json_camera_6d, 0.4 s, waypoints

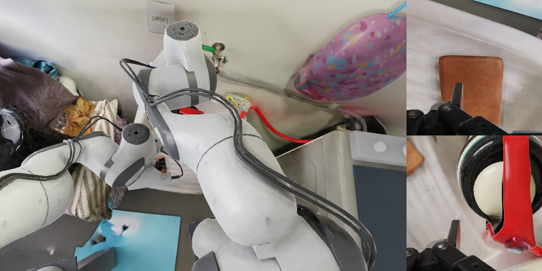R -69 -106 805, -7 34 94, 48 -81 33, 87. L -218 146 905, -13 44 89, -98 10 -20, 88. Camera 983, 14 -31 -94
{"right": {"position": [-0.069, -0.106, 0.805], "rotation": [-0.873, -0.477, 0.102, 0.482, -0.812, 0.330], "gripper": 0.087}, "left": {"position": [-0.218, 0.146, 0.905], "rotation": [0.180, 0.890, -0.419, -0.975, 0.104, -0.196], "gripper": 0.088}}

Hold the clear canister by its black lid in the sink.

{"done": true}
